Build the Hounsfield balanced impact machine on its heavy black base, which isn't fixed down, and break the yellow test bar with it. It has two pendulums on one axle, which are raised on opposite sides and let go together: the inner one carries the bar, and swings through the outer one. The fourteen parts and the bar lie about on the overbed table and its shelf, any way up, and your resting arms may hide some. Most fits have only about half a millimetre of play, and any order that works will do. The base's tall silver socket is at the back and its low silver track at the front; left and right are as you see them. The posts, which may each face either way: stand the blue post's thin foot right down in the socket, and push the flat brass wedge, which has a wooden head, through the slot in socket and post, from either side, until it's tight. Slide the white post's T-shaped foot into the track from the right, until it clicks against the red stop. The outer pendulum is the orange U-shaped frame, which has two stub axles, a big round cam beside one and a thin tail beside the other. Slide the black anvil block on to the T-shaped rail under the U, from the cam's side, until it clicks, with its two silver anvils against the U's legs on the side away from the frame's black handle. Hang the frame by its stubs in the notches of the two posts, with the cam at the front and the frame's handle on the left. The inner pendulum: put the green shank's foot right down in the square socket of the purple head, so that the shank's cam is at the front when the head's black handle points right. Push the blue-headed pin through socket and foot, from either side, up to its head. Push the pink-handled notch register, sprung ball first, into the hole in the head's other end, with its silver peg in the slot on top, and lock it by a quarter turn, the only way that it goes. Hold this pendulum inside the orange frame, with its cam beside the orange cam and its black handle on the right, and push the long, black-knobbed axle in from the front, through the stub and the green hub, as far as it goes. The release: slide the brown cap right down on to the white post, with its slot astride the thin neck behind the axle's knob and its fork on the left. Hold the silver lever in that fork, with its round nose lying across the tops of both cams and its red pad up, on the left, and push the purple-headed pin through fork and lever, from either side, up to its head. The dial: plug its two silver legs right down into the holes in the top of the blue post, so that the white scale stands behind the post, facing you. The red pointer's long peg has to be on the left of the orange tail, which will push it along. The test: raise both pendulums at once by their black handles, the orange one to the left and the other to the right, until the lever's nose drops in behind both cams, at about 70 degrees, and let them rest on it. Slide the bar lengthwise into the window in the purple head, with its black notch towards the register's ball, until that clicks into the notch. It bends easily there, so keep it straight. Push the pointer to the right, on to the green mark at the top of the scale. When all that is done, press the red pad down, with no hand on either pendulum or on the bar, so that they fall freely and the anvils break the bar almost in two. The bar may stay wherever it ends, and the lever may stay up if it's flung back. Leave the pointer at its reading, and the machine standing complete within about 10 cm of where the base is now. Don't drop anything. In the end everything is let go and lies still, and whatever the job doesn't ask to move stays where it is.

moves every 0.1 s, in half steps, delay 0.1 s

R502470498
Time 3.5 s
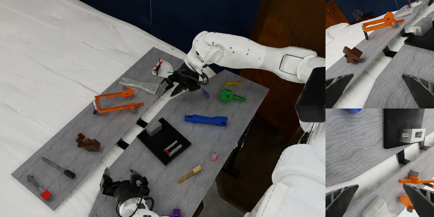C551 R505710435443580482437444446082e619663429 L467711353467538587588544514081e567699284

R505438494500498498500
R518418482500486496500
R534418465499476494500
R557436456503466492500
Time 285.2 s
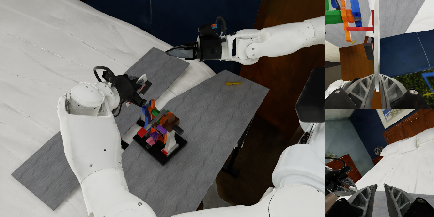C551 R507647423400505496498542591019e648629432 L488655401547549573422483561004e490624284

L503516512453512507496
L501522512461510508496
L499528506473506505496
L499526506484502502496
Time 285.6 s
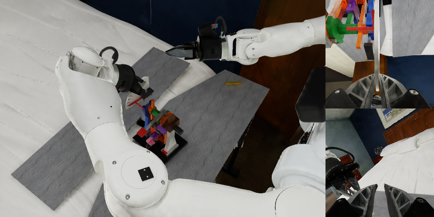C551 R507647423400505496498542591019e648629432 L490659403550569552428499570004e492617299

L498516502492500501496
L502506502
hold
hold
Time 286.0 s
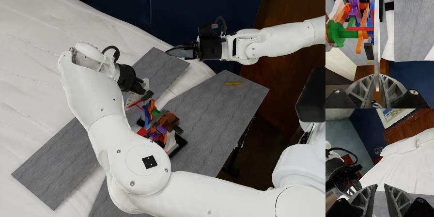C551 R507647423400505496498542591019e648629432 L489661403550571550428501570004e493617303

L502510502
L502518502
L504520500
L504516500
L500510500
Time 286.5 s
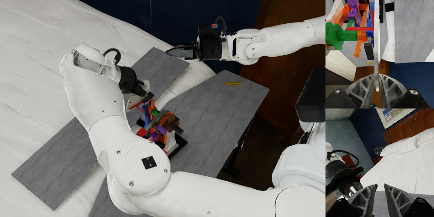C551 R507647423400505496498542591019e648629432 L490664404550571550428501570004e492618303

L498510500
L498512500
L498516500
L500512500e502492504
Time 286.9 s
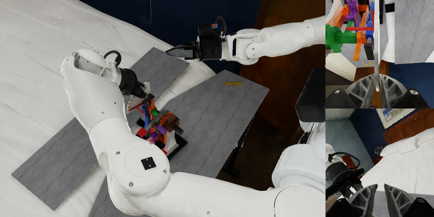C551 R507647423400505496498542591019e648629432 L490666403550571550428501570004e492619303

L500506500e504490504
hold
hold
hold
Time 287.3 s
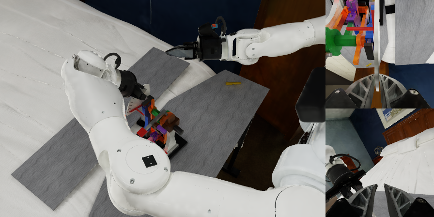C551 R507647423400505496498542591019e648629432 L490667403549571550428501570004e492618303

hold
L502504502
L502510502
L502514500
L502516500500502498496
L500516500
L500514500
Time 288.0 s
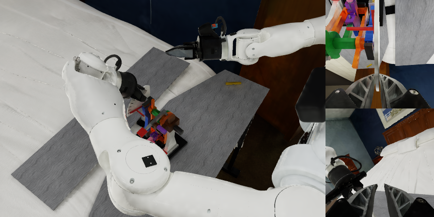C551 R507647423400505496498542591019e648629432 L490670403550571550429501570004e492619303

L502508500
L500506500
L500506500
L500506500
L502506500
L502506500
L502506500
L502506500
L502506500
L502506500
L502506500
L502506500
L502506500
L502508500
L502512500
L502512500
L502510500
L502510500
L500512498
L500512498
L502510500
L502510500
L500512498
L500512498
L500510498
L500510498
L500512500
L500512500
L502508500
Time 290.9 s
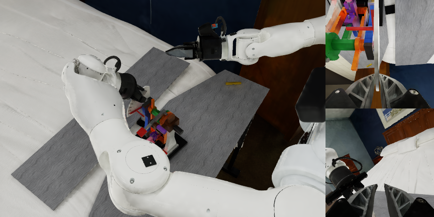C551 R507647423400505496498542591019e648629432 L489670404551570550429501570004e492620303

L500506500
L500506500498500500514
L500506500500500502510
L500506498500500500507
L500500498
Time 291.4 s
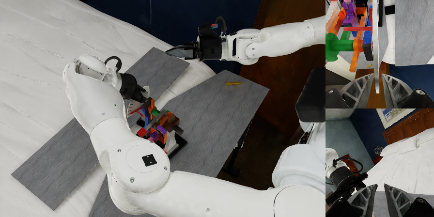C551 R507647423400505496498542591019e648629432 L490671404550571550429501571013e492620304

hold
hold
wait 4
R503532488511486495500 L487484489
R506564477519472492500 L476468477
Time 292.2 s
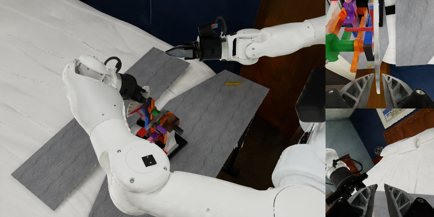C551 R507648423400506493496540591019e648629432 L490671403551571549429502571013e492620303

R509594475523466490500 L458458461509506507500
R511604471527460489500 L451460449517512512500
R511610469529458487512 L441472432527514511500
R509606469529458489512 L438484423535516510500
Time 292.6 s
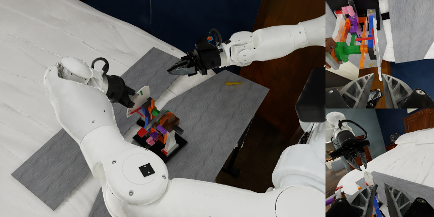C551 R510668416408517466470521593023e643631434 L480662393551567554435488575013e491619294

R510606465527458489513 L440514421540506500509
R509604467527458489507 L447534428543496490509
R510602465527456489500 L468566442536486480515
R508602465529456489500 L484584456529480473511
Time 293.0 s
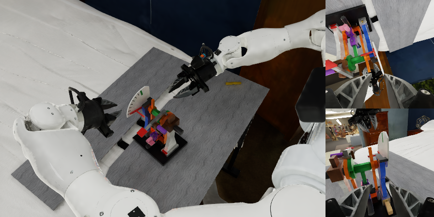C551 R513689409424534445443506582036e634635437 L468667378552546572433469568026e490628280

R505584470525466491500 L511602469515484471510
R503564474519472494500 L522610478503486472505
R499532486508484497500 L539610492490492479500
R497510494 L547612495480498484500
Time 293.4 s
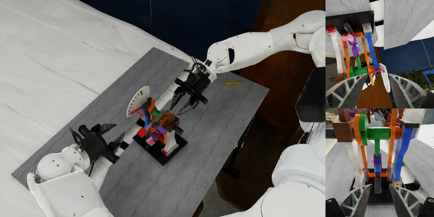C551 R514702405438545436428499569036e625637438 L471688374551533580421480558035e491639274

L558606500471508493500
L564604505464516498500
L556580508468516501500
L544564505472514503500
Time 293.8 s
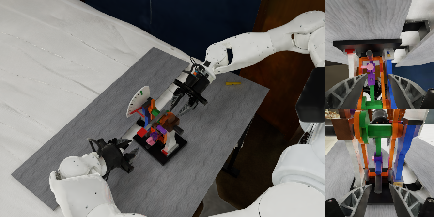C551 R514702405438545436428499569036e624638438 L483708374557548566426497567035e491643278

L522534502484508502500
L508508503
hold
hold
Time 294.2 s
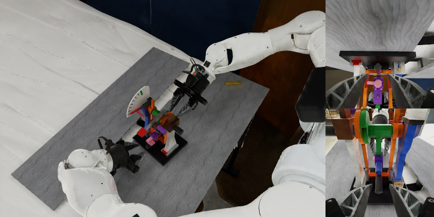C551 R514702405438545436428499569036e623638438 L485712374559553561428501569035e491643282

hold
R489510489500502500493 L513510511500500500494
R478518478502502500493 L524520523500502500494
R477524466500500500493 L533526528500504498492
R476524463 L531528527500502500495
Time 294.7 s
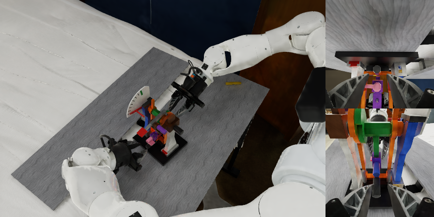C551 R510705402437545437429498571028e621639438 L489715378560553560428501570028e491644284

R481520472 L524522521
R486516478 L521516514
R495510489 L511510507
R500506496 L506506501
